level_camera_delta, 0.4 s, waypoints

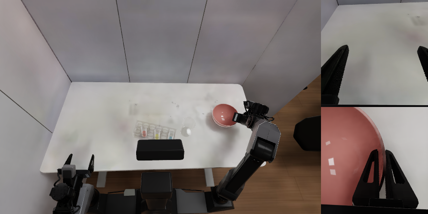R 462 892 506, -4 76 64, 97 19 -16, 7. L -332 803 237, -1 13 99, 100 4 1, 91. Camera 965, 2 84 53, 100 -3 0

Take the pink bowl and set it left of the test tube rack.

R408394499505481499493 L528435584467514495488
